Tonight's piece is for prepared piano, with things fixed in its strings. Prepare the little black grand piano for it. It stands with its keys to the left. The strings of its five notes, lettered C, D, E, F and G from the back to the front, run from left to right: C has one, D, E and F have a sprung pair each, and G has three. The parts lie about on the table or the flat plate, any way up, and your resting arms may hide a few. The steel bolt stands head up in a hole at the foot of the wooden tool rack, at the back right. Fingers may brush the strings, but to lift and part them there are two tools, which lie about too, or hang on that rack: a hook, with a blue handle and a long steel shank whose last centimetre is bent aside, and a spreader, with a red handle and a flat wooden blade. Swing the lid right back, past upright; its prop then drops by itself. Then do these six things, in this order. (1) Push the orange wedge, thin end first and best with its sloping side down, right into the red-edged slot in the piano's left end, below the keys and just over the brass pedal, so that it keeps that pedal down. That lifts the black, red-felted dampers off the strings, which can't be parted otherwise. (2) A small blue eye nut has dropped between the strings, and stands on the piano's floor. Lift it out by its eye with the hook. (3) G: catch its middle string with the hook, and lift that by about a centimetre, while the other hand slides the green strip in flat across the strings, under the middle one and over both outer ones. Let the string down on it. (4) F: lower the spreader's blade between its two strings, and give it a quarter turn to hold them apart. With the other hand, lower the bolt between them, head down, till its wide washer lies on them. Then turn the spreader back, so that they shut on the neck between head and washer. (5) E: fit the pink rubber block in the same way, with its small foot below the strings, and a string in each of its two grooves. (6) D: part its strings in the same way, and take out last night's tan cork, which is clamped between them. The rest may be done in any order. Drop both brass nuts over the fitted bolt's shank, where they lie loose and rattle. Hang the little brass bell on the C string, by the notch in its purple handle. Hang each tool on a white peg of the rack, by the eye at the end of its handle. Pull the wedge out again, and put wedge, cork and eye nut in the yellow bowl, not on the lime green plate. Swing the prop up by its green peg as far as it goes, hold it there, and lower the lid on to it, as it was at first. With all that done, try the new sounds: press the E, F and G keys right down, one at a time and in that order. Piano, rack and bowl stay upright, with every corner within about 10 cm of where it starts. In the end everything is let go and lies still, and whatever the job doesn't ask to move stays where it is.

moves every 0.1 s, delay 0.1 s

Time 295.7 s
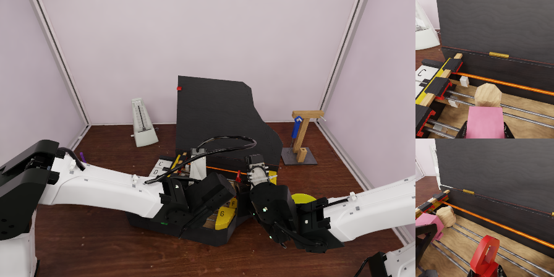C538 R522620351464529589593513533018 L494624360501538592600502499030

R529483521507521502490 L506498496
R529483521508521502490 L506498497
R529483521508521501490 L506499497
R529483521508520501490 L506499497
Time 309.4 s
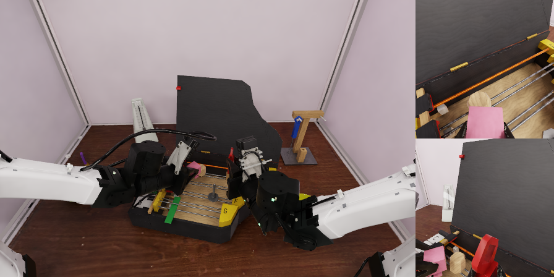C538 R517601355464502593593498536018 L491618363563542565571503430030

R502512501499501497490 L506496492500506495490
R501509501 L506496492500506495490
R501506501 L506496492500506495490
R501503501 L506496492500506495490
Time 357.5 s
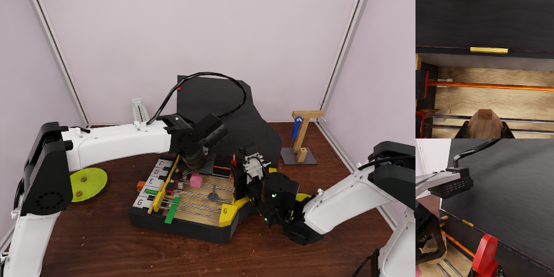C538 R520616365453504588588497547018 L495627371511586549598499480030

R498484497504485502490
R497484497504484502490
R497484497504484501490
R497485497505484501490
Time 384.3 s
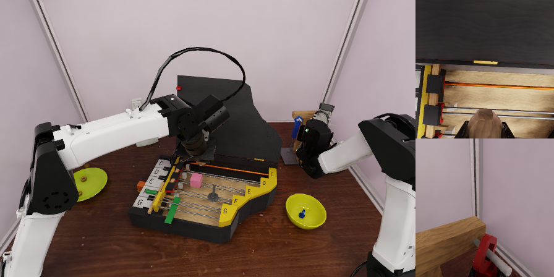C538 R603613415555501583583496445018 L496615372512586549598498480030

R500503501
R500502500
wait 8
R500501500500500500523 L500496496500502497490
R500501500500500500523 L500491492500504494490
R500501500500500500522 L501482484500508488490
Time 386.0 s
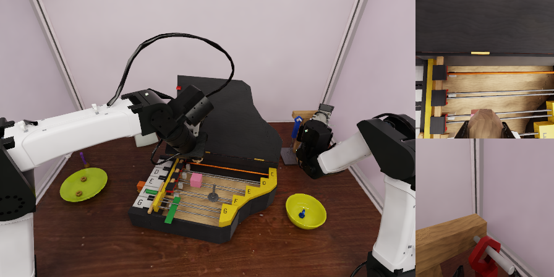C538 R603614415555500584583497445040 L493603364532581548593481470030

R480501471 L515478475499519476490
R472489463500497500500 L517478474500519476490
R469471459503495500500 L516478474500520476490
R471455463505493500505 L515479476500518478490
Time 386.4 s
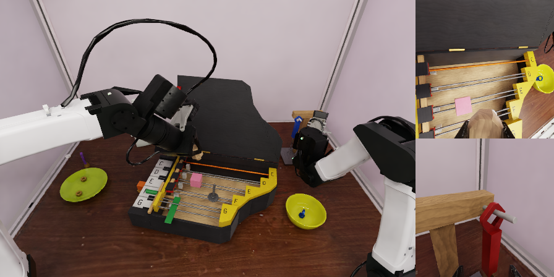C538 R596616408551503586586494449040 L493594356555571543582462457030

R473452467504491499505 L515480479500517479490
R475460472501490498500 L515483480500516481490
R473471472498488496500 L513487480499516482490
R469477472496486495500 L512488480499516483490
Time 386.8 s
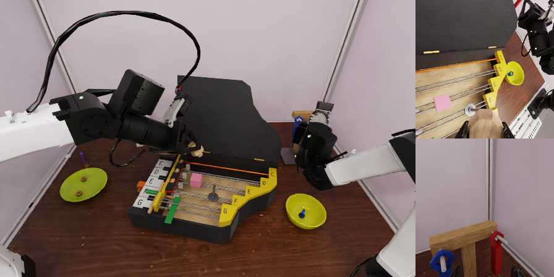C538 R588598398542495590591499458044 L494586350574558535567447447030

R466481472496484494500 L511487480499515483490
R464482472496483494508 L510489482499514485490
R463484471496482494508 L510492484499512486490
R462486471496482493505 L509495487499511488490
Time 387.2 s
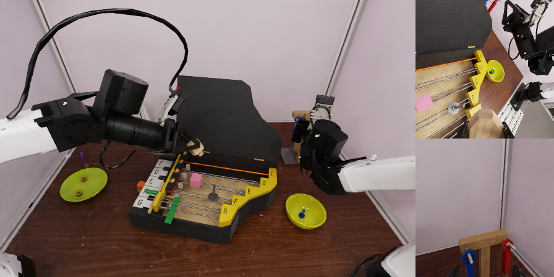C538 R580590392530493595595498470051 L494580346583548529555440442030

R461489469497481493500 L510500491499509492490
R462491469497481493500 L511502494499507495490
R462493469497481493500 L511504497499505497490
R462493469497481493508 L510505498499504498490
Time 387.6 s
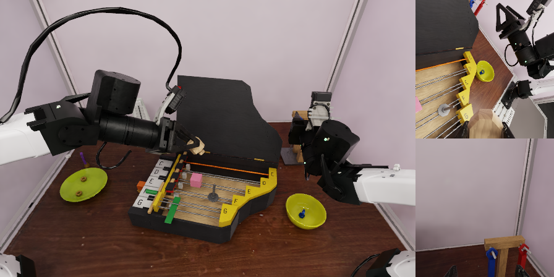C538 R569582383512490599599495487052 L495579344586544526550438439030

R461494469497481492508 L510506498499504499490
R462496470497481492506 L510506498499504499490
R462498469498481492505 L510506498499504499490
R461497469498481492505 L510506498499504499490
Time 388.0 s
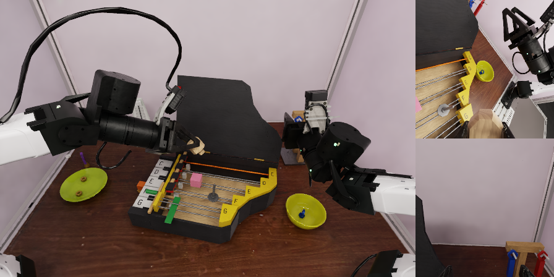C538 R559578374494489599599491505060 L495579344586544526550438439030

R463497469499482493500 L510506498499504499490
R462497469499481493505 L509506499499503499490
R462496468500481494505 L508506500
R464495469500482495500 L505504500
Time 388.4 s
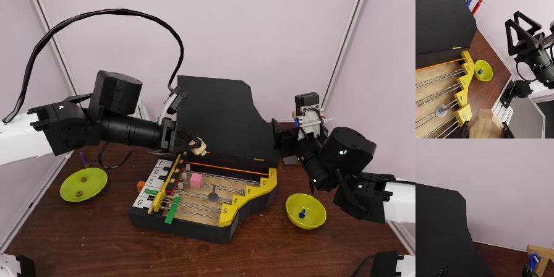C538 R548576366476490597596486522067 L496579344587543524548437439030

R463493468501481495500 L503503500
R463492467501481496500 L503503500
R466490469502482496500 L503503500
R464491467502481497500 L503503500
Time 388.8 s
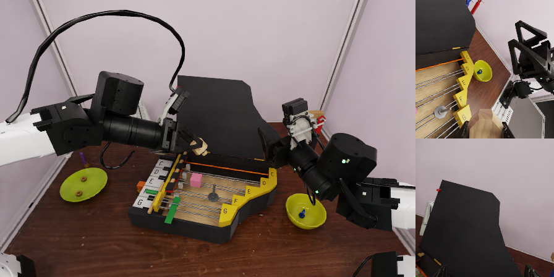C538 R537576357459491591590481539068 L497579344587543524548437439030

R464492466502481497500 L502503500
R466494467502481497500 L502504500
R464497466502481497500 L502504500
R463501467502480497500 L502503500
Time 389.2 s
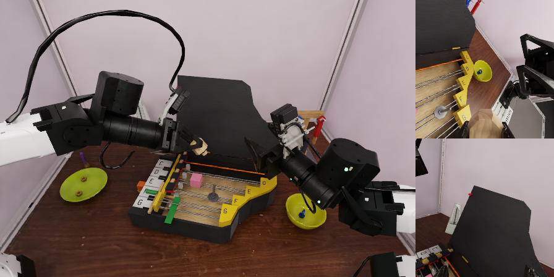C538 R528575349444490582582478553068 L497579344587543524548437439030

R463503468502481497500 L502504500
R463508468502481498500 L502504500
R465509469502482499500 L502504500
R468510471502484500500 L502504500
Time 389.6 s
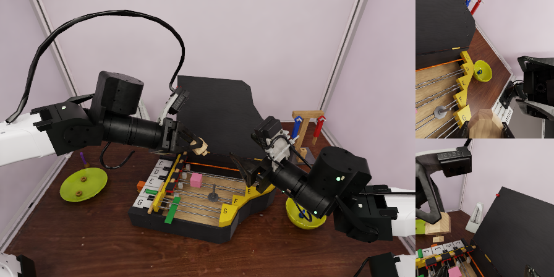C538 R516579340429493570569474567068 L497579344587543524548437439030

R475510476502487500500 L502504500
R480507486502491501500 L502504500
R483504494501493501500 L502504500
R484503499501495501500 L501504500
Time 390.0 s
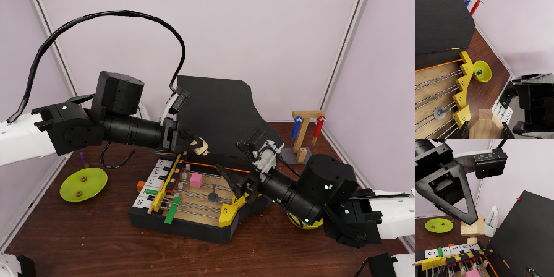C538 R511582337424493564563473572068 L497579344587543524547437438030

R486500501501496501500 L500503499
R488494501501497503500 L500502499
R492488501501498504500 L500502499
R494486502501499505500 L500502499
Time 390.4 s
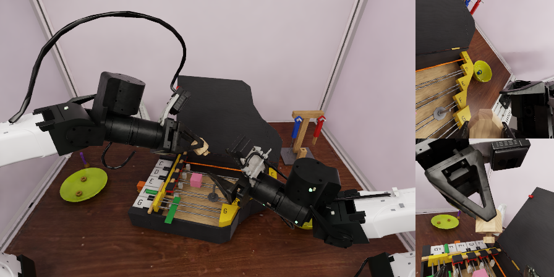C538 R506585337421496562560471575068 L497579344587543524547437438030

R494487503501499504500 L500502499
R493488505501499504500 L500502499
R493489505501499503500 L500502499
R496489503501499504500 L500502499
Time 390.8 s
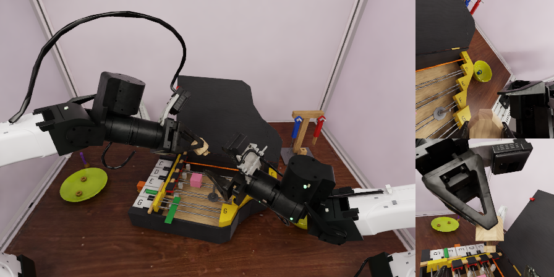C538 R504584338421495561560471575068 L497579344587543524547437438030

R498489500501499504500 L500502499
R499489499501500504500 L500502499
R500490499501500503500 L500502499
R500491499 L500502499
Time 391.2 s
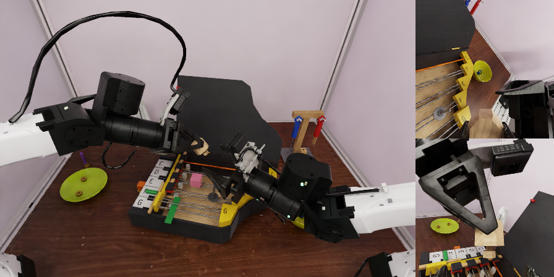C538 R504584339421494561560472575068 L497579344587543524547437438030

R500491499 L500502499
R500491499 L500502500
R500491499 L500502500
R500491499 L500502499
R500493499
R500495500
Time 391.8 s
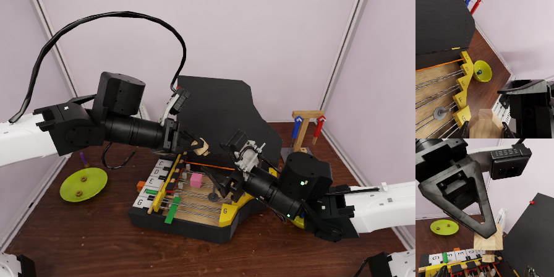C538 R504582339421493561560472575068 L497580344587543523547437438030

R501497500
R501498500
R501498499
R501498499
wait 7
R498498502
R495498504
R490497508500500502500
R485498511
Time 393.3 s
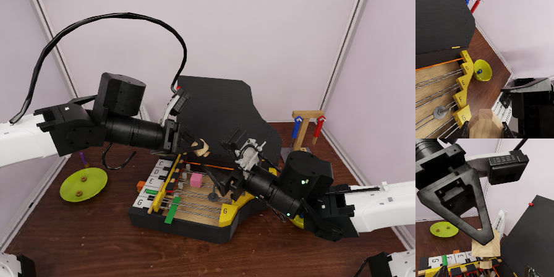C538 R503580339421491561561473575068 L497580344587543523547437439030

R486503511
R487504511
R489502508
R489500508
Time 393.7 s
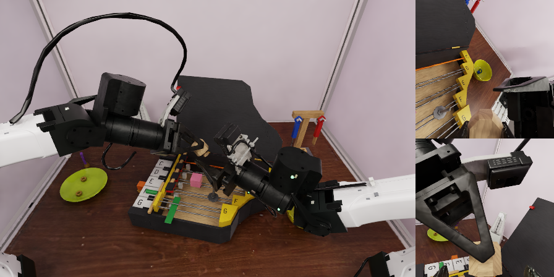C538 R500580342422490562562473574068 L497580344587543523547437439030

R489503508
R490505506
R490505507499499500500
R490504507
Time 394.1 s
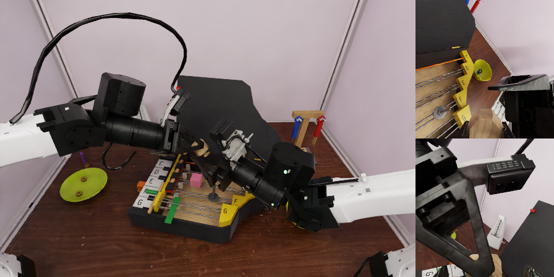C538 R497579343422490561562473574068 L497580344587543523547437439030

R491504506
R494504505
R496504502
R497504502
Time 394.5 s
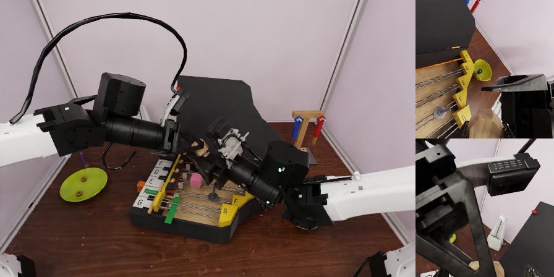C538 R496579344422489561562473574068 L497580344587543523547437439030

R497505502
R497505502
R497504502
R497505502
R497505502
R497505502
R497505502
R497505502
R497505502
R497505502
R497504502
R498502501
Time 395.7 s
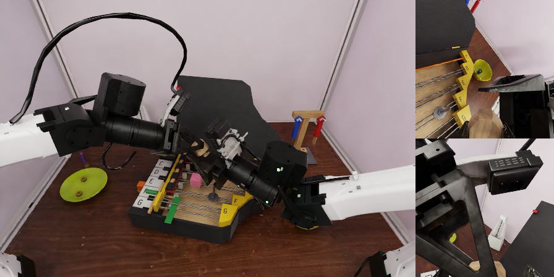C538 R495580345421490561561473574068 L497580344587543523547437439030

hold
hold
R500500500500500500460
R500501500500500500460
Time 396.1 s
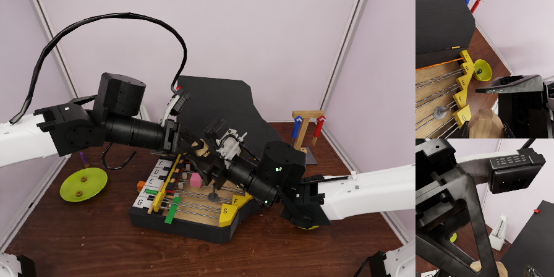C538 R495580345421490561561473574056 L497580344587543523547437439030

R500501500500500500460
R500500500499500501468
R500500500499500501469
R500500500499500502470
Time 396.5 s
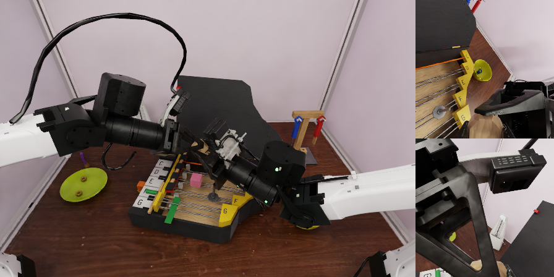C538 R495581345421490561561472574031 L497580344587543523548436440030

R500500500499500502470
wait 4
L500500500502501500520
L500499500502501500520
L500499500501501500519
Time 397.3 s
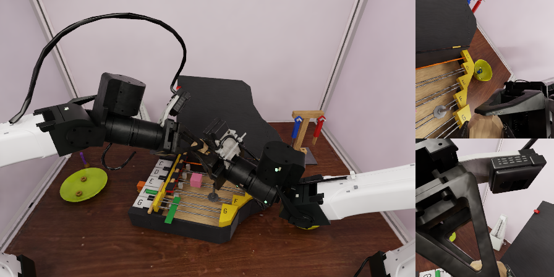C538 R495580345421489561561474575030 L497580344587543524548437438048

hold
R501502499
R501502499
R501502499 L494496498
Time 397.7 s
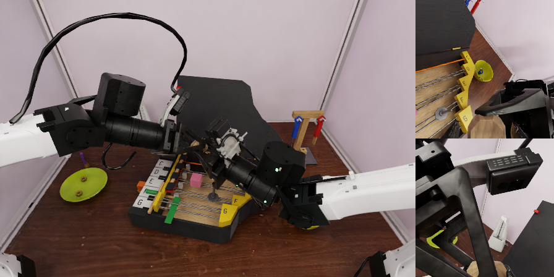C538 R495580345421489561562475575030 L497580344587543524547438437049

R501502499 L487493496
R501502499 L474487493
R501502499 L462482489
R501502500 L465485490
R505505499498502497490 L460497495498499503500
R509508498495503496490 L459513498497499507500
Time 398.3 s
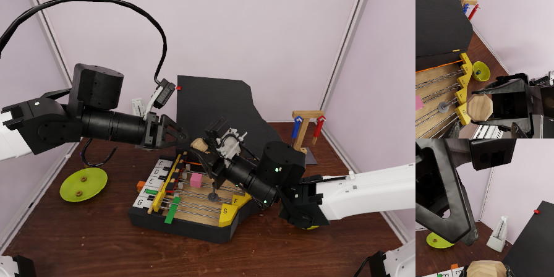C538 R495580345421489561561475575030 L488572341589539525545438435049

R511510497494503496490 L459523501496498510500
R520513498490506496490 L457527503496497511500
R524516498487507496490 L458528502497498511500
R527521498484508494490 L457532503497498512500
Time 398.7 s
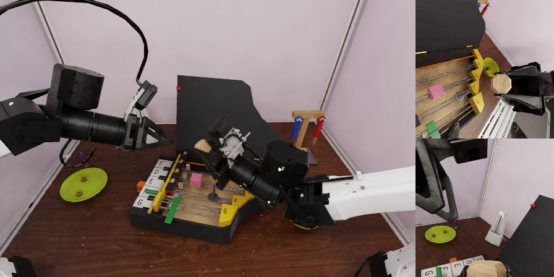C538 R500582346424496565564478573030 L475578344584547529554443438049

R528524497483509494490 L455534504497497512495
R529528497482509493490 L456534504497497512495
R529532497481509492490 L456533503497497512500
R530533498481510491490 L456532503497498512500
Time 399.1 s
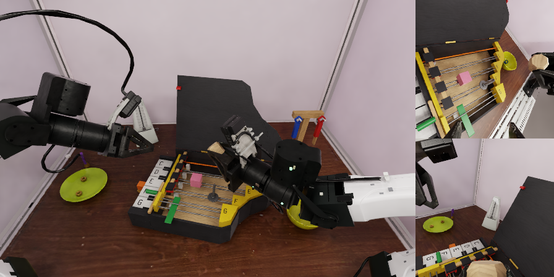C538 R507585345429506570568485571030 L464585347577554533562449440045

R531533499481510491490 L456532502497498512500
R532533500481511491490 L456533501497498512500
R533532499481511492490 L456533500497498512500
R534530500482511492490 L457532500497498511500
